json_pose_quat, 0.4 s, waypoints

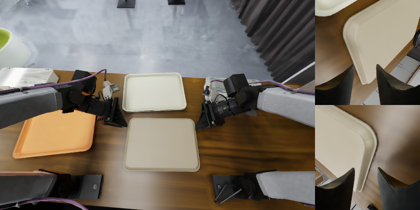R 217 -182 39, 2 61 -79, 18 -78 -60, 36. L 222 143 61, 1 -71 -70, -15 -69 70, 35. Camera 56 2 552, 46 0 -89, 0 -100 0
{"right": {"position": [0.217, -0.182, 0.039], "rotation": [0.320, -0.943, -0.081, -0.038], "gripper": 0.036}, "left": {"position": [0.222, 0.143, 0.061], "rotation": [0.386, 0.920, -0.066, 0.036], "gripper": 0.035}}

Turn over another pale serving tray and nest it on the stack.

{"right": {"position": [0.210, -0.167, 0.041], "rotation": [0.380, -0.922, -0.072, -0.020]}, "left": {"position": [0.219, 0.140, 0.044], "rotation": [0.382, 0.920, -0.080, 0.025], "gripper": 0.036}}
